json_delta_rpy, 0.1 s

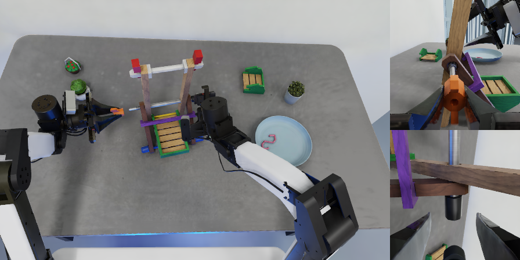R 473 -72 154, 84 22 -50, 49 12 86, 46. L 441 176 131, 24 -97 -2, -97 -24 0, 21. Camera 3 -1 842, 48 -7 -88, -1 -100 8

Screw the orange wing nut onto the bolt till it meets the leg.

{"right": {"position": {"x": 3.4, "y": 0.2, "z": -2.9}}, "left": {"grip": 0.00}}
